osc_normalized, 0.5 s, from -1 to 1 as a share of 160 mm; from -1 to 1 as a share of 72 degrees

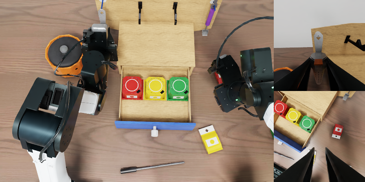R 294 -184 153, 36 22 -91, 49 -87 -2, 27. L 494 156 147, 99 -3 -12, -3 -100 0, 36. Camera 11 34 915, 35 2 -94, 1 -100 -2

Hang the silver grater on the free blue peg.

[0.000, 0.000, 0.000, 0.000, 0.000, 0.000, 0.43, 0.038, 0.010, -0.007, -0.004, -0.004, 0.005, 1.00]
